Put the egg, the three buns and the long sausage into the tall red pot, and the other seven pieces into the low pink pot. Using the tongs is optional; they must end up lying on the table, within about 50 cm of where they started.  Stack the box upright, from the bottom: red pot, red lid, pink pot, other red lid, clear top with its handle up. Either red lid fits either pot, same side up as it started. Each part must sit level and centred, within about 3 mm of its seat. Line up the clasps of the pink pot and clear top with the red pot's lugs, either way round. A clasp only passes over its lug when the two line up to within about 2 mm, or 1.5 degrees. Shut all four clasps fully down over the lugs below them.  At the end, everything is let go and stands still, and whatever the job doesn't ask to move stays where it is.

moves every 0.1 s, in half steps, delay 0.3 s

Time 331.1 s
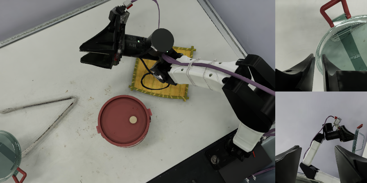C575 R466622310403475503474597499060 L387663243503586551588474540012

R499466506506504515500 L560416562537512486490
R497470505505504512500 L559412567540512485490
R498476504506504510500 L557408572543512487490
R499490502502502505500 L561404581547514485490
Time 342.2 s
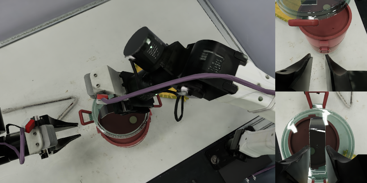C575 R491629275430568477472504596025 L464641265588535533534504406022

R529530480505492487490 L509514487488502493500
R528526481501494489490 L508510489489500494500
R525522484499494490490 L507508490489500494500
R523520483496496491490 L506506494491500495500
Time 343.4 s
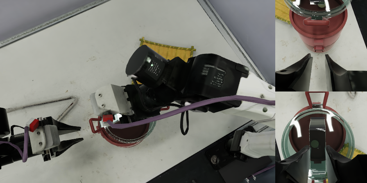C575 R496634272436575480469498595025 L465644263589535530533498406022

L500494504
L501496503
L499496502
L499496502
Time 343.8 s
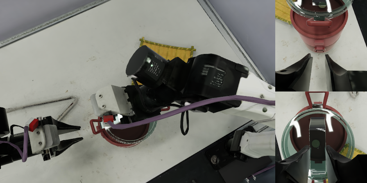C575 R496634271437574479468499595025 L465644263589535530533498406022

hold
hold
hold
hold
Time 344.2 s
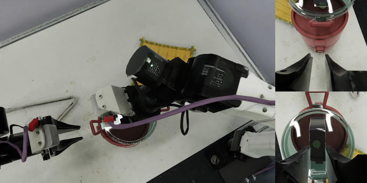C575 R496634271437574478467500595025 L465643263588535530533499406022

R489510499
R481520497
R479520497500502500490
R473520499
R470518500
R471524503
R476526503500506500490
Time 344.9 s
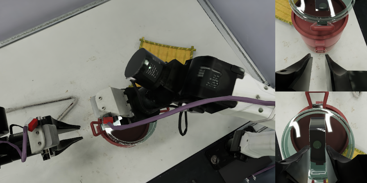C575 R496636270437575478467500594025 L465643263589535530533499406022

R477528505500506500490
R478528506501506498490
R480526507501506498490
R483520507
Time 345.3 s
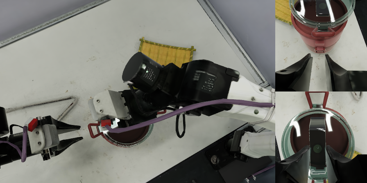C575 R494638270437574477466500594025 L465643263589535530533499406022

R485518508
R485514508
R485512508
R485512506
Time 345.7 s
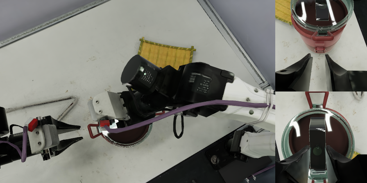C575 R493640269437574477467501594025 L465643263589535530533499406022

R487512507
R493510505
R495504504
hold
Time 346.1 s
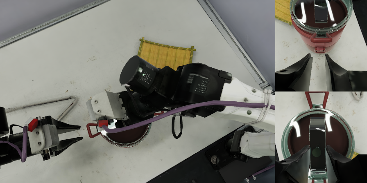C575 R492641270436574478468500595025 L465643263589535530533499405022

hold
hold
hold
R501498498
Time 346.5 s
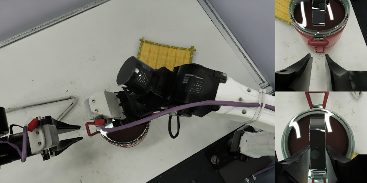C575 R492642270437575479469500595025 L465643263589535530533499405022

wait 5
R501502498
R501508498
R501512498
R501516498
R501512498
R501504498
hold
hold
R503500499501498503526
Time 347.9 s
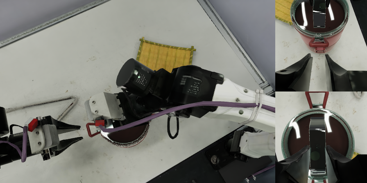C575 R492644270437575479469501595025 L465643263589535530533499405022

R503500499501498503526
R503500499499498502525
R505498498
R505496498
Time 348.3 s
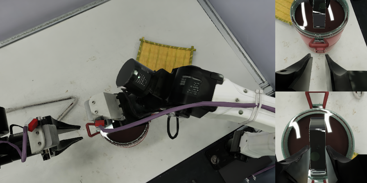C575 R491644270437575479469500595036 L465643263589535530533499405022

R505496498
R504496500
R503472499
R503448499
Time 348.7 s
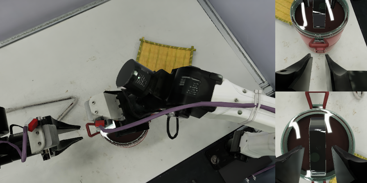C575 R491645270437574479469500595049 L465643263589535530533499405022

R506422501
R507404504501500503500
R537442511493500510500
R566486520488500514500
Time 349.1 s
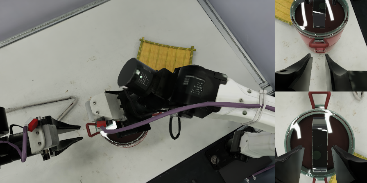C575 R492640270436573478468500595049 L465643263589535530533499405022

R572514523486502513500
R569514519488498526500
R553508515490494535500
R545520513491492534500
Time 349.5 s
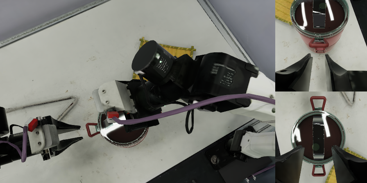C575 R498631272431569478470500595049 L465643263589535530533499405022

R541524520491494534500
R530522516493490533500
R529524514493490530500
R523518512495492527500
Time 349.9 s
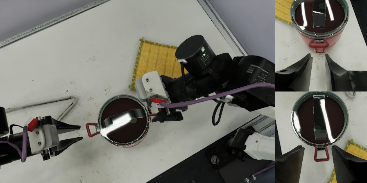C575 R510635275422558476472502596049 L465643263589535530533499405022

R515510506497490523500
R511508504497492519472
R510508503496492516472
R510512503496494511479
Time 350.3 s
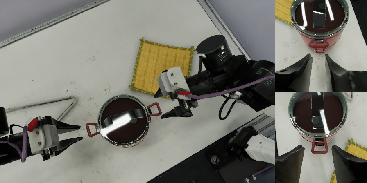C575 R516640278415547474471501596049 L465643263589535530533499405022

R510512503494494511500
R510510503495496509500
R511510504495496509500
R512512502495496509500
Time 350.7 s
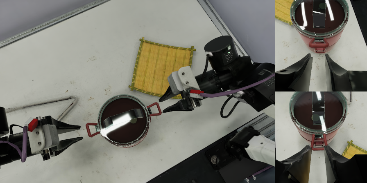C575 R518641279413540472470500595022 L465643263589535530533499405022

R507510499494496506500
R503508499494496503500
hold
hold
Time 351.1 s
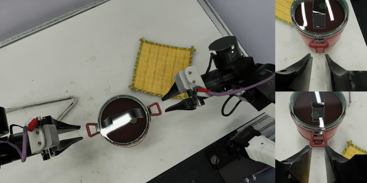C575 R520642279411536472469499595022 L465643263589535530533499405022

R500504500
R499504502
R499506502
R500506500
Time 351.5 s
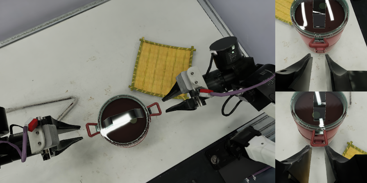C575 R521642279411535471468498595022 L465643263589535530533499405022

hold
hold
hold
hold
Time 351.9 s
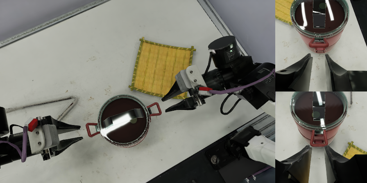C575 R520643279411534470468500595022 L465643263589535530533499405022

R496504500505502487500 L500486500498500508500
R489508499509502475500 L500470500496502516500
R483514502510502473500 L500458500494502524500
R478520502512504477500 L498454499491502529500
R487520507510506482500 L498476492488500523500
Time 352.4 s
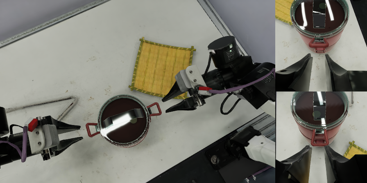C575 R520643279412536469468501595022 L465643263589535530533499405022

R494514511508508489500 L493496487486498517500
R495506513506508494500 L510514494485498510500
R496502511505506496500 L525516504488498509500
R496500511505506496500 L527514508493498508500
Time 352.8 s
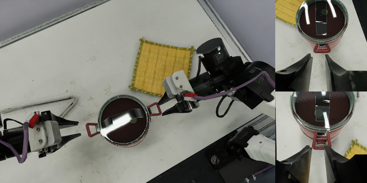C575 R518646277416545469466502594022 L466635265586542529530504405022

R496500511505504498500 L526516512495496509500
R495498509505504498500 L518514512500494509500
R494494506 L517508514501494510500
R495494504 L517502511506496510500
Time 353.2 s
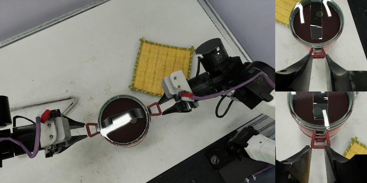C575 R518647278417547470467502594022 L471637264586544525529497404022

R496492503 L506502510506494510500
R498492504 L496508507506494510500
R497492501 L493514505506494510500
R498494499 L492516502506496510500
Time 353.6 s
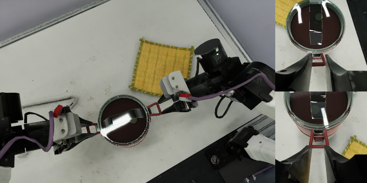C575 R518647279417548472469501595022 L474639265586545524529495404022

L492514502506496510500
L492506502509496509500
L492500502509496509500
L492496502509496509500
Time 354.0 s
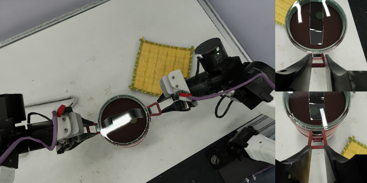C575 R517646279417548473469500595022 L474641266586545524530494405022

L494494503507496508500
L492494502506496510500
L492496502506496510500
L493496501505498507500
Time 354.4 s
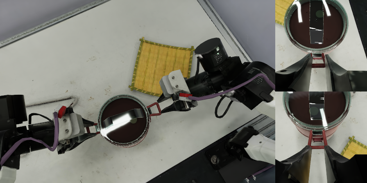C575 R517646279417548473469500595022 L474642266586545525530495405022

L496498500504498505500
hold
L499504502
hold
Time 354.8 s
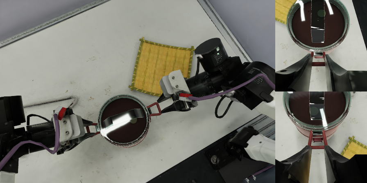C575 R517646279417548473469500595022 L474641266584547527531499405022

hold
R500510500 L494508499
R500520500 L486516497
R500522500 L484520496
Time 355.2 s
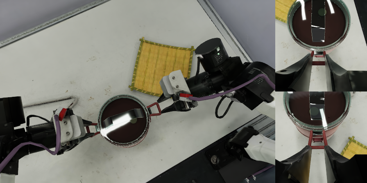C575 R517646279416548473469500595022 L473642266584547528532499405022

R503526499 L485520494
R505530496 L485520494
R507530495 L487520495
R506532494 L488522493
R505532496 L488522493
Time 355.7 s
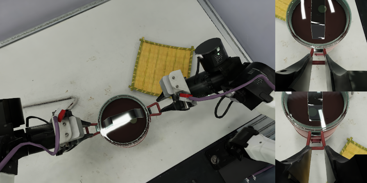C575 R517646280416547473469498595022 L472643265583548528532500405022

R505530496 L488524493
R505530496 L488526493
R503532495 L489528494495502497500
R504532493 L492532493495502497500
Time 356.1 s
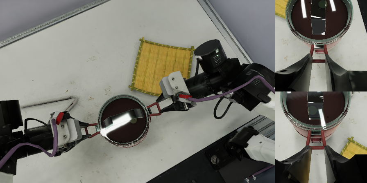C575 R517648280416547473469498595022 L470645265583548529532501405022

R502532492495500497500 L494534494495502497500
R501532494495500497500 L496536495495502497500
R501532494496500495500 L497532501
R501530494496500495500 L499530506
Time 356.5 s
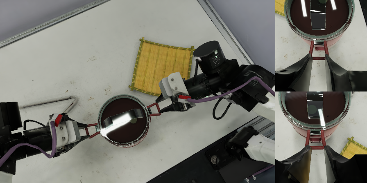C575 R517649280416547473469498595022 L469648264583548528532501405022

R501530494496500495500 L501528507
R501532494494500494500 L502526508
R503534495494502494500 L505526507
R503534495494502494500 L505524507
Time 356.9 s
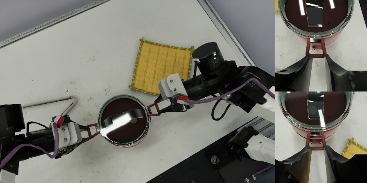C575 R516650279415546473468497595022 L469651263583548528532499405022

R505532496494502494500 L504520505
R505530496495502493500 L504516505
R506528497497502494500 L505512503
R506528497497502494500 L504512502495502497500
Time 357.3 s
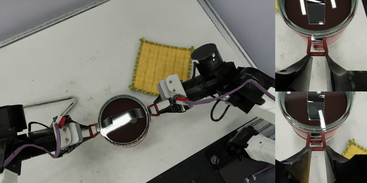C575 R515651279415546473468497595022 L469653264583548528532501405022

R505526498497502494500 L504514500495502497500
R504516500 L504514500495502497500
R502508501 L504510500
R500506500 L503506499
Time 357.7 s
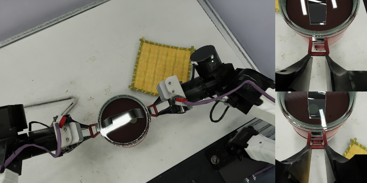C575 R516653278416546472468499595022 L469653265583548529532501405022

R500506500 L504502497
hold
L504498497
hold
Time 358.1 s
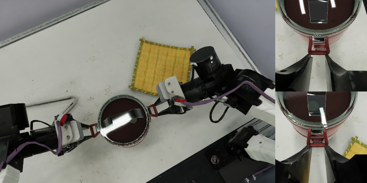C575 R516654278416547473469499595022 L469655265583548528532499405022

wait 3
R495506497 L508504502
R489512496 L514512503
R482516495 L519516506
R479514493 L520516509
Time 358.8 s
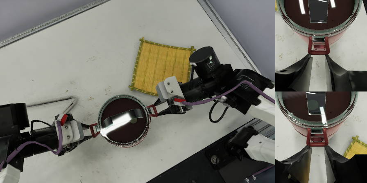C575 R516654278416548473469500595022 L469655265583548527532499405022

R483508498 L512506511
R483500502 L508500514
R482494504 L505496516503494499500
R478490502 L509496516503494499500
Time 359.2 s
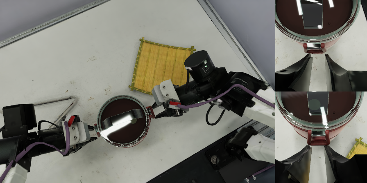C575 R514658277417548471468501595022 L473658264584548525529498404022

R483490502 L508494514504496500500
R485492503 L507494513504496500500
R483490502 L508492514506498501500
R482488504503500506500 L508488514506498501500
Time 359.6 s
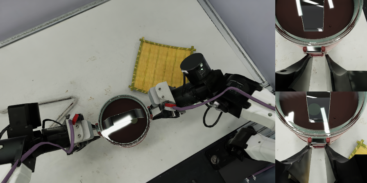C575 R512658276418549472468502595022 L475659265584548525530497405022

R481484506504498509500 L509486512507498499500
R481480506504498509500 L511486513507498499500
R481480506506498510500 L511484513510500499500
R481478506508498511500 L509482512510500499500
